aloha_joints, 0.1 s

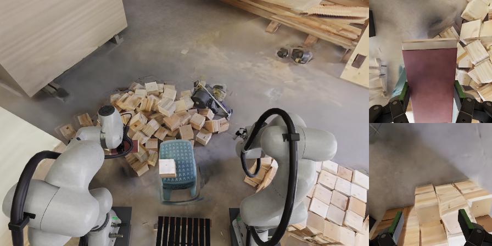R joints 4 12 -10 -156 -8 171 -48, 409 -435 6, 5 -7 -100, 79 -61 8, 90. L joints 20 -26 -36 -159 -22 135 -92, 356 298 163, 0 0 -100, 99 11 0, 71. Camera -180 -15 1244, 54 -1 -84, 0 -100 2
[0.343, -0.459, -0.629, -2.773, -0.378, 2.353, -1.607, 0.79, 0.061, 0.214, -0.174, -2.717, -0.143, 2.983, -0.837, 1.00]

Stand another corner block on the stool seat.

[0.342, -0.459, -0.628, -2.773, -0.378, 2.353, -1.607, 0.34, -0.094, 0.297, -0.109, -2.640, -0.104, 3.008, -1.025, 1.00]
